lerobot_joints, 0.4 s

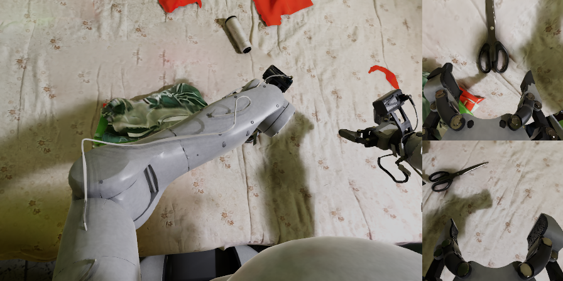R joints -99 -60 109 -111 -51 -32 52, 409 -333 158, 66 36 -66, 48 -88 1, 121. L joints 32 -86 -15 -71 40 21 -63, 440 -77 88, 28 -24 -93, -66 -75 0, 106. Camera 148 198 854, 28 -19 -94, -6 -98 18
{"right_j1.pos": -99.3, "right_j2.pos": -60.0, "right_j3.pos": 108.6, "right_j4.pos": -111.1, "right_j5.pos": -51.4, "right_j6.pos": -32.5, "right_j7.pos": 52.2, "right_grip.pos": 100, "left_j1.pos": 32.1, "left_j2.pos": -86.0, "left_j3.pos": -15.5, "left_j4.pos": -70.8, "left_j5.pos": 39.7, "left_j6.pos": 20.5, "left_j7.pos": -62.7, "left_grip.pos": 88}

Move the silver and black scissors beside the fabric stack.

{"right_j1.pos": -99.3, "right_j2.pos": -60.0, "right_j3.pos": 108.6, "right_j4.pos": -111.1, "right_j5.pos": -51.4, "right_j6.pos": -32.5, "right_j7.pos": 52.2, "right_grip.pos": 99, "left_j1.pos": 33.2, "left_j2.pos": -88.3, "left_j3.pos": -14.8, "left_j4.pos": -66.3, "left_j5.pos": 40.1, "left_j6.pos": 19.9, "left_j7.pos": -60.4, "left_grip.pos": 88}
